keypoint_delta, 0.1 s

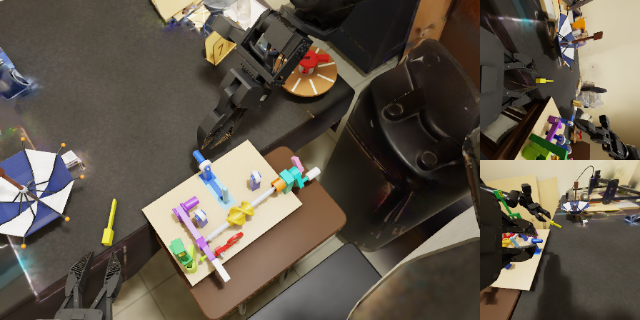R -65 682 354, -55 70 -44, 56 71 42, 22. L -268 763 149, 1 33 94, 100 1 -1, 35. Camera 787, 0 91 42, 100 0 0

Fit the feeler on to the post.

R500500500498497498503504502 L499505520507502499498502500
